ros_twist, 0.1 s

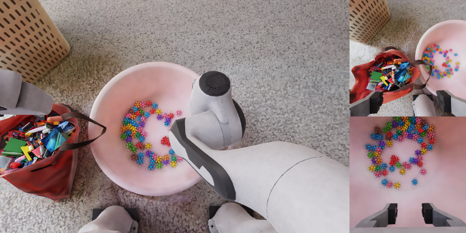R 379 -96 187, 0 2 -100, 100 -6 0, 36. L 329 341 442, 0 2 -100, -1 -100 -2, 77. Camera 190 -10 871, 27 -1 -96, -2 -100 0

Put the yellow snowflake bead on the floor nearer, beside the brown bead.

right_twist: {linear: {x: -0.031, y: 0.125, z: -0.170}, angular: {x: 0.00, y: 0.00, z: 0.00}}
right_gripper: {position: 0.037}
left_twist: {linear: {x: 0.000, y: 0.000, z: 0.000}, angular: {x: 0.00, y: 0.00, z: 0.00}}
left_gripper: {position: 0.077}
